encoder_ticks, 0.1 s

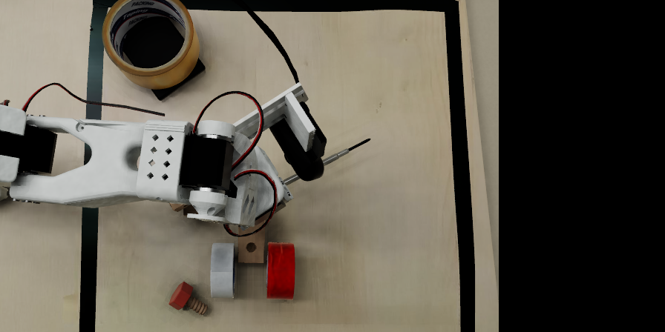R joints 6 46 -57 87 -51, 303 -37 69, 27 -3 -96, -49 86 -16, 7. Camera 286 -73 549, -1 14 -99, 100 1 -1
2116,2573,1394,3033,1472,7

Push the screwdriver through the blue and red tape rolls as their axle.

2160,2413,1472,3087,1484,0
